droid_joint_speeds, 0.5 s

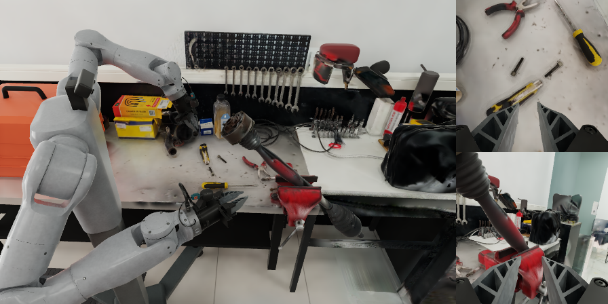R joints -126 -53 103 -133 30 5 -1, 420 -228 235, 97 25 2, 25 -96 12, 21. L joints 104 18 -98 -123 -91 51 -4, 383 263 180, 37 -18 -91, -62 -78 -10, 19. Camera 210 -761 808, 24 77 -59, 95 -30 0

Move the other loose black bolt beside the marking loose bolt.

[-0.01, -0.10, -0.24, 0.02, -0.35, -0.31, -0.12, 0.76, 0.36, 0.46, -0.12, 0.15, 0.07, -0.31, -0.27, 0.78]
